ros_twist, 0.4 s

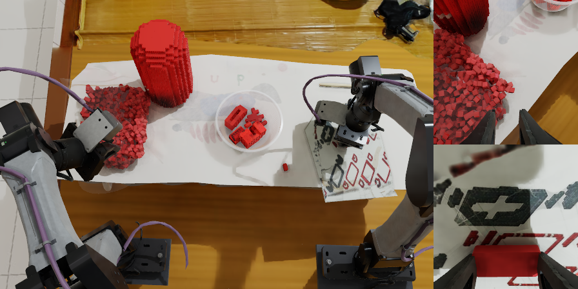R 308 -252 20, -1 -1 -100, 94 -34 -1, 47. L 210 288 167, 42 -47 -78, -72 -69 3, 19. Camera -47 50 933, 33 2 -94, 4 -100 -1

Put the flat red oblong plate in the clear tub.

right_twist: {linear: {x: 0.014, y: 0.058, z: 0.107}, angular: {x: 0.01, y: 0.00, z: 0.15}}
right_gripper: {position: 0.003}
left_twist: {linear: {x: 0.000, y: 0.000, z: 0.000}, angular: {x: 0.00, y: 0.00, z: 0.00}}
left_gripper: {position: 0.019}
